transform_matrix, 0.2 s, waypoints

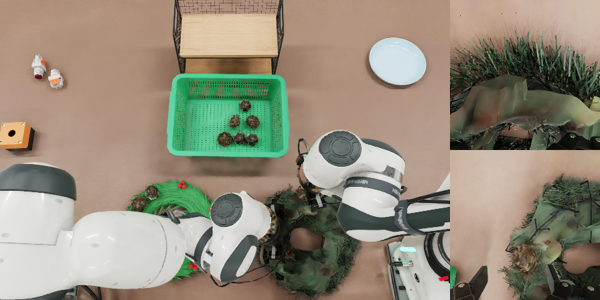R 161 -194 110, 2 -1 -100, -98 -21 -2, 76. L 48 -146 37, -2 -45 -89, 100 -4 0, 89. Camera -83 5 1051, 36 1 -93, -1 -100 -2
right matrix: 0.207 -0.978 0.025 0.161 -0.978 -0.207 -0.014 -0.194 0.019 -0.021 -1.000 0.110; gripper: 0.076
left matrix: 0.038 0.999 -0.016 0.048 0.894 -0.041 -0.447 -0.146 -0.447 0.003 -0.895 0.037; gripper: 0.089

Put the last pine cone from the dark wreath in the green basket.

right matrix: 0.196 -0.981 0.007 0.154 -0.981 -0.196 -0.001 -0.194 0.002 -0.007 -1.000 0.093
left matrix: 0.038 0.999 -0.017 0.049 0.909 -0.042 -0.414 -0.134 -0.414 0.000 -0.910 0.020
